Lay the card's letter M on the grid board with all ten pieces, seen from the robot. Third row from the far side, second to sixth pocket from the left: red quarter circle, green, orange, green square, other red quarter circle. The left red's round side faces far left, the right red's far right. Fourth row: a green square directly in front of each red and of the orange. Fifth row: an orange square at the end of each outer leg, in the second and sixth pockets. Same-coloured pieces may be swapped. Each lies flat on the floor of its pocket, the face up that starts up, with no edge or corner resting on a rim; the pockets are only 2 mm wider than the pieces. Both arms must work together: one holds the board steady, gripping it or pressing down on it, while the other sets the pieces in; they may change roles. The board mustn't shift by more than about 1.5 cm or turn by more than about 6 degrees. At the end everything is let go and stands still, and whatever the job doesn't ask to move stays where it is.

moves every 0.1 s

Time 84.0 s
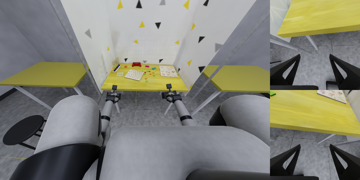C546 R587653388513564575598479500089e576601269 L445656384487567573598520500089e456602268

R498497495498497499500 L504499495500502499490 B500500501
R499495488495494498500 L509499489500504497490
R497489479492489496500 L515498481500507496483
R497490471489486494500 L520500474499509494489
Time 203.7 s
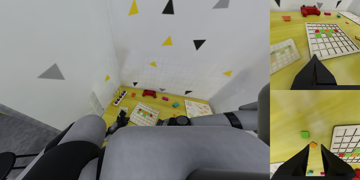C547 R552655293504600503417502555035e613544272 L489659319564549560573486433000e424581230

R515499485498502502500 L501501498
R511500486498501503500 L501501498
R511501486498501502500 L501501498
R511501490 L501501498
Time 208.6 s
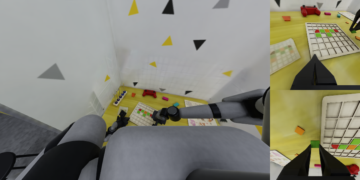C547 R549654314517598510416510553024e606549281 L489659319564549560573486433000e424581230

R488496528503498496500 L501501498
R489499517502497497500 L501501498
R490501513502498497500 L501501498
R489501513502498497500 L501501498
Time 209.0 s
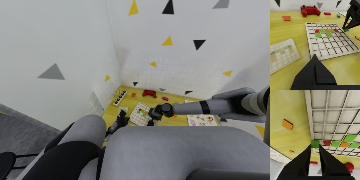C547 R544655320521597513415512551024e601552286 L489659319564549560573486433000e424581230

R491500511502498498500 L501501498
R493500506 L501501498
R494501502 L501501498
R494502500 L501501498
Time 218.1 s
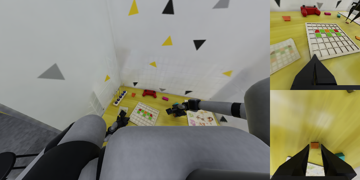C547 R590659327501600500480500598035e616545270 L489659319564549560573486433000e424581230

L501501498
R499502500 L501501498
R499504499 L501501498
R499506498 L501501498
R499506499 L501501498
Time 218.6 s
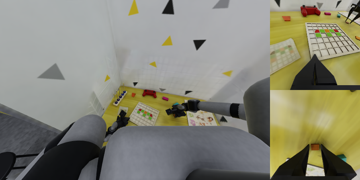C547 R590661327500600500481501598035e616546270 L489659319564549560573486433000e424581230

R500504500 L501501498
L500501498
R500499501501500500483 L501501498
R500499501501500500483 L501501498
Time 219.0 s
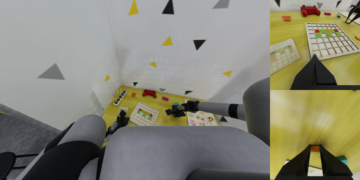C547 R590662327500600500481500598025e616547271 L489659319564549560573486433000e424581230

R501499500500500500491 L501501498
R501499500500500500495 L500501498
R501499500500500500495 L501501498
R501499499500500500495 L501501498
R501495500500500500505 L501501498
R500491500 L500501498
R495487499499498500500 L501501498
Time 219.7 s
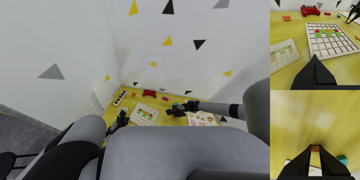C547 R590662327500600500480500598024e616547270 L489659319564549560573486433000e424581230

R489484498499497500500 L501501498
R476484498498493500500 L501501498
R470487496497491499500 L501501498
R472490496497492500500 L501501498
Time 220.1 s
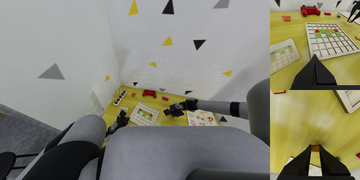C547 R582657324501600496472504596024e615545271 L489659319564549560573486433000e424581230

R465491498498491501500 L501501498
R465492498498490501500 L500501498
R460492496497489501500 L501501498
R472493498498492501500 L501501498
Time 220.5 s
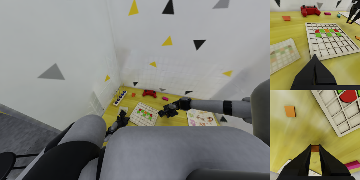C547 R569655322500600492459507591024e613546274 L489659319564549560573486433000e424581230

R471494499498493501500 L501501498
R468495498497491501500 L501501498
R460495496497489501500 L501501498
R470495498499492501500 L501501498
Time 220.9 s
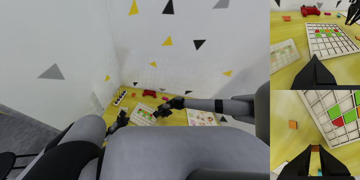C547 R557655321500599489449510585024e610549278 L489659319564549560573486433000e424581230

R471495497498492502500 L501501498
R467495497497491501500 L501501498
R461496496497489502500 L501501498
R470496498498492502500
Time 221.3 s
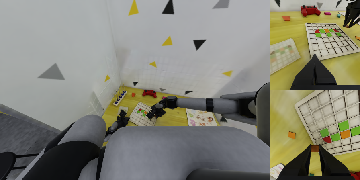C547 R543653319498599485439511578024e605553282 L489659319564549560573486433000e424581230

R476498498498492501500 L501501498
R472498498497491500500 L500501498
R462498496497489501500 L501501498
R469497498498492502500 L501501498
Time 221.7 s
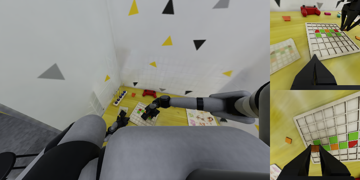C547 R532653318499598482430512570024e599557287 L489659319564549560573486433000e424581230

R474498499498492502500 L501501498
R472500499497491501500 L501501498
R464500498497490501500e478516510 L500501498
R469497497498492502500e483512507 L501501498
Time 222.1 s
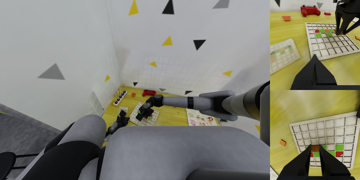C547 R521653318500598479421513560024e593561290 L489659319564549560573486433000e424581230

R472500498498493502500 L501501498
R476503499497493501500 L500501498
R473503499497493502500 L500501498
R477498500498494503500 L500501498
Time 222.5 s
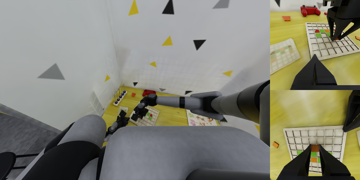C547 R511654317499597476416513552024e586565293 L489659319564549560573486433000e424581230

R485500503499496501500 L501501498
R489503505499497500500 L501501498
R489503504498497501500 L501501498
R490500502499497501500 L501501498
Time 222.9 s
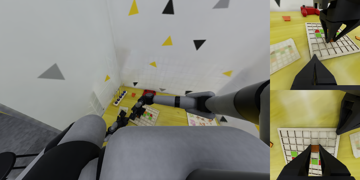C547 R507655319499597474413512548024e581566295 L489659319564549560573486433000e424581230

R494501503 L500501498
R497502505 L501501498
R498503506 L500501498
R498501504 L500501498
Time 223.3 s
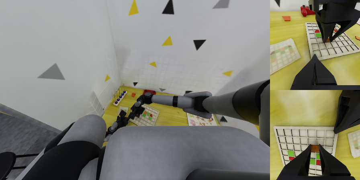C547 R506656321499597474413512548024e579567295 L489659319564549560573486433000e424581230

R498501502 L500501498
R498501503 L501501498
R499501503 L500501498
L501501498
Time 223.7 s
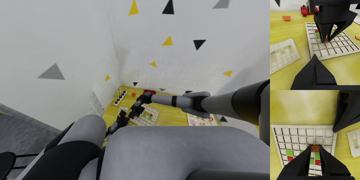C547 R505657322499597474413512548024e578568295 L489659319564549560573486433000e424581230

R499499499 L500501498
L500501498
L501501498
L501501498
L500501498
L500501498
R500500502 L500501498
R499502504500502500500 L500501498
R499501504 L501501498
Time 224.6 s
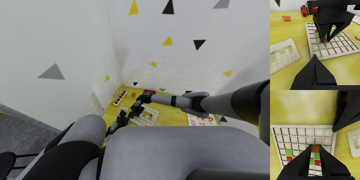C547 R505658323500597474413513548024e577568296 L489659319564549560573486433000e424581230

R498502504 L501501498
R498503505 L500501498
R499502504 L501501498
R498499501 L501501498
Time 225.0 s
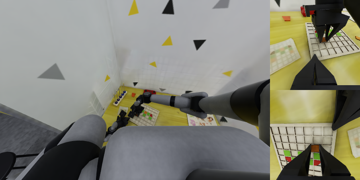C547 R505659324500597474414513549024e576569296 L489659319564549560573486433000e424581230

R499499501 L500501498
L500501498
L501501498
L500501498
L501501498
L501501498
L500501498
R499499502 L500501498
R498499503 L500501498
R498499504 L501501498
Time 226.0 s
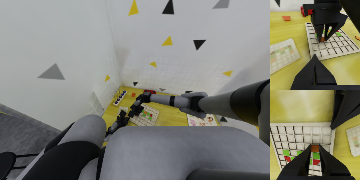C547 R505659325499597474414513549024e575569296 L489659319564549560573486433000e424581230

R497499504 L501501498
R498500504 L500501498
R499499504 L500501498
R500499503 L500501498
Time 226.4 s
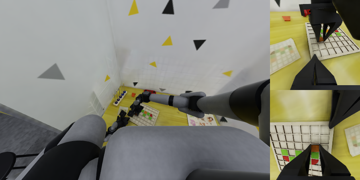C547 R504659326500596474414513549024e574569296 L489659319564549560573486433000e424581230

R500498503 L501501498
R500498503 L501501498
R500498503 L500501498
R500498502 L501501498
R500498502 L500501498
R500498502 L500501498
R500498502 L501501498
L501501498
L500501498
L500501498
L501501498
R500500500500500500514 L501501498
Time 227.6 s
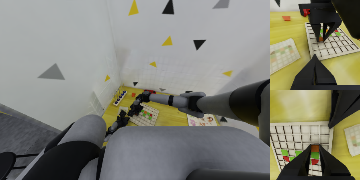C547 R504659327499596474414513549025e574569296 L489659319564549560573486433000e424581230

R500500500500500500508 L501501498
L501501498
R500500497 L500501498
R500500497 L500501498
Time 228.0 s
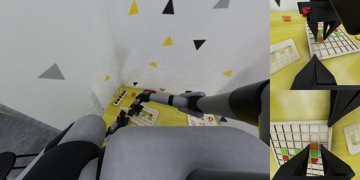C547 R504659327499597474414512549032e574569296 L489659319564549560573486433000e424581230

R500499498 L501501498
R500495499 L501501498
R500491499 L500501498
R508490496500502499504 L500501498
R515488493501504498500 L501501498
R529493487502508497500 L501501498
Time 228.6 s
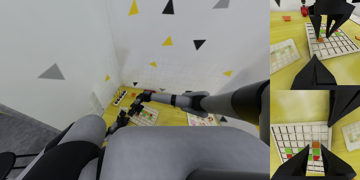C547 R506655326498597476416511553035e579567296 L489659319564549560573486433000e424581230

R536496483503511496500 L501501498
R533497484503510496500 L501501498
R532497485503509497500 L500501498
R533496485504511498500 L500501498
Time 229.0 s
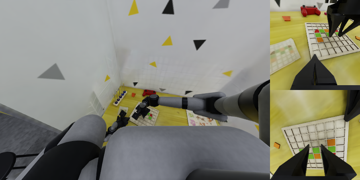C547 R517654319499598481425511565035e590563291 L489659319564549560573486433000e424581230

R537497483504511497500 L500501498
R539499482504511496500 L501501498
R537498483504512497500 L501501498
R536498484504512497500 L500501498
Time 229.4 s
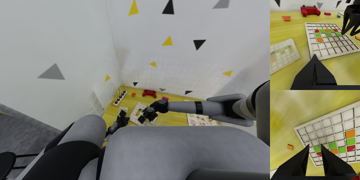C547 R530653313499599487437509577035e601558284 L489659319564549560573486433000e424581230

R536500483504512497500 L500501498
R536500480504511498500 L500501498
R535501479504511498500 L501501498
R536503479503512498500 L501501498
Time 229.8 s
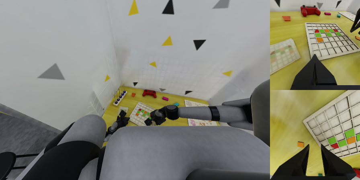C547 R544653307500600494450505586035e609553277 L489659319564549560573486433000e424581230

R533502480503511499500 L500501498
R529502481502510499500 L500501498
R521502484501507499500 L501501498
R516503486501506500500 L501501498
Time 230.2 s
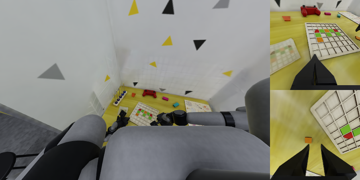C547 R554654303500600500460500592035e614550270 L489659319564549560573486433000e424581230

R513503487501505500500 L500501498
R513504487500505499500 L501501498
R510503489499504500500 L501501498
R505504492 L500501498
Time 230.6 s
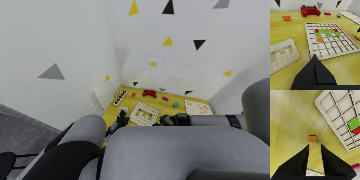C547 R558656300501600502465499594035e615549268 L489659319564549560573486433000e424581230

R502506494 L500501498
R500507496 L501501498
R500505497 L500501498
R499505499 L500501498
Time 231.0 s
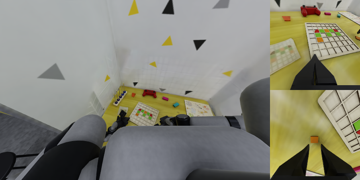C547 R558658299501600501465499594035e615550267 L489659319564549560573486433000e424581230

R498506498 L501501498
R498504498 L501501498
R499502498 L500501498
L500501498
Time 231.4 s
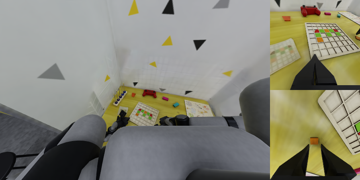C547 R558659299500600501465499594035e615551267 L489659319564549560573486433000e424581230

L501501498
R499500498 L501501498
R499500498 L500501498
L500501498
L500501498
L501501498
L501501498
R499502499500502500500 L500501498
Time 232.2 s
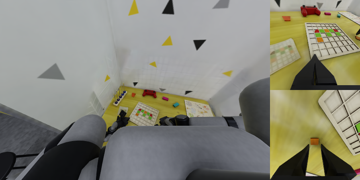C547 R558659299500600501466499594035e615552267 L489659319564549560573486433000e424581230

R499505498 L501501498
R499506497500502500500 L501501498
R501506499 L500501498
R502504500 L500501498
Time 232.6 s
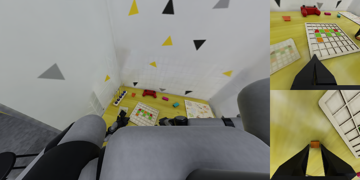C547 R557662298499600501467499594035e614554267 L489659319564549560573486433000e424581230

R502502500 L501501498
R501500500500501499483 L501501498
R501500500500501499483 L501501498
R501499500500500499491 L500501498
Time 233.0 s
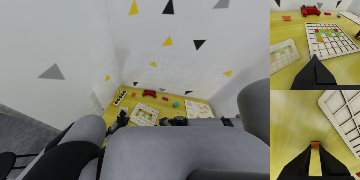C547 R557662298500600501468499595023e614554267 L489659319564549560573486433000e424581230

R502499500500500499495 L500501498
R502499500500500499495 L501501498
R501499500500500500495 L501501498
R501495500500500500505 L501501498
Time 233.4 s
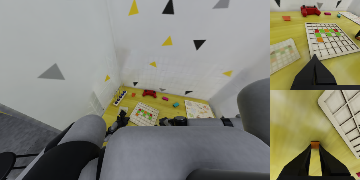C547 R557662298500600501468499595023e614554267 L489659319564549560573486433000e424581230

R501491500 L500501498
R498485504501496499500 L500501498
R497480507501492497500 L500501498
R492480516503487496500 L501501498
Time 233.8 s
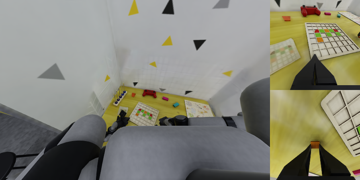C547 R558658298503600500462501592023e614552269 L489659319564549560573486433000e424581230

R488482522504483495500 L501501498
R481487524504481495500 L500501498
R481490524503482494500 L501501498
R483494524502482493500 L500501498
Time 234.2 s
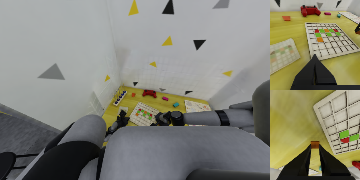C547 R551654307511599505441502581023e610550276 L489659319564549560573486433000e424581230

R481494523502482494500 L500501498
R480496522502482494500 L500501498
R480498521501482493500 L501501498
R487498513501489496500 L500501498
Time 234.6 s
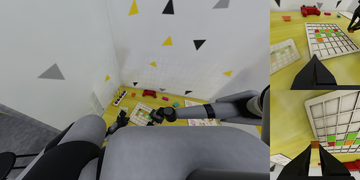C547 R544654314517598510425507565023e603552283 L489659319564549560573486433000e424581230

R486498510501490497500 L500501498
R487501507500489495500 L501501498
R485501509500488495500 L500501498
R488498506501492498500 L500501498
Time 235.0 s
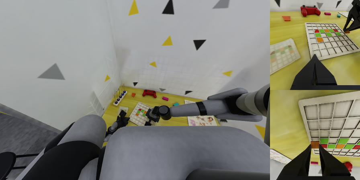C547 R540655317521597513417511555024e599553287 L489659319564549560573486433000e424581230

R493500503501496498500 L501501498
R494502499500497498500 L501501498
R491502499500496499500 L500501498
R492502499500496499500 L500501498
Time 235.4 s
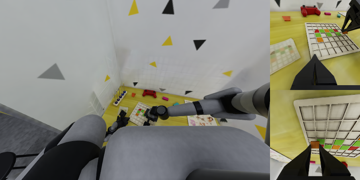C547 R537655318522596514415512552024e597554289 L489659319564549560573486433000e424581230

R496502498 L501501498
R495501498 L501501498
R494502497 L500501498
R495503497 L500501498
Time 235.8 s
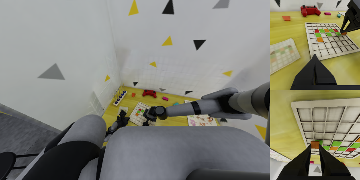C547 R535656318522596515415512551024e595555290 L489659319564549560573486433000e424581230

R497502497 L501501498
R499500498 L501501498
L500501498
L500501498
L501501498
L501501498
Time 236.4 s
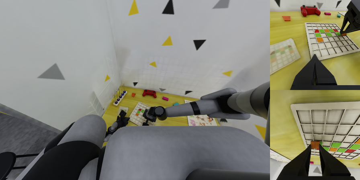C547 R535656317523596515414512550024e595556290 L489659319564549560573486433000e424581230

L500501498
L500501498
R498501498 L501501498
R496503497500498500500 L501501498
R496504496500497500500 L500501498
R497504496 L500501498
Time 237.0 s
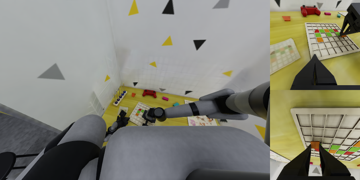C547 R534658316523596515414513549024e594557290 L489659319564549560573486433000e424581230

R496505497 L500501498
R497503498 L501501498
L501501498
L500501498
